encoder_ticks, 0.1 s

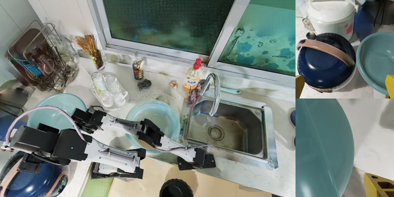R joints 69 153 147 -46 0 90, 228 382 83, 21 58 -79, -28 -74 -61, 46. L joints 77 53 94 -79 0 0, 41 420 395, 17 79 -60, 98 -21 0, 94. Camera -120 31 972, 49 -3 -87, -8 -100 -1
2837,3790,3715,1526,2048,3069,46,2928,2646,3122,1153,2048,2047,94

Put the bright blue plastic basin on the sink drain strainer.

2837,3799,3739,1517,2047,3070,0,2928,2646,3122,1153,2048,2047,94
